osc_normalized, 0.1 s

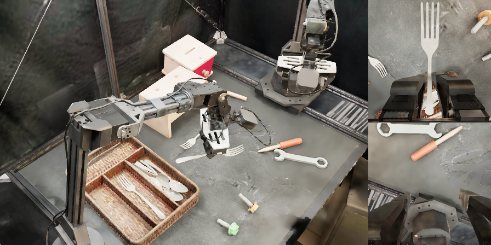R -134 -231 224, 1 -1 -100, 86 51 0, 59. L -36 43 119, 0 -1 -100, -80 60 -1, 6. Camera -464 611 917, 49 -53 -69, -74 -67 0

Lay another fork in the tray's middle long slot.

[0.000, 0.000, 0.000, 0.000, 0.000, 0.000, -0.99, 0.034, 0.068, 0.004, 0.002, -0.002, -0.070, 1.00]
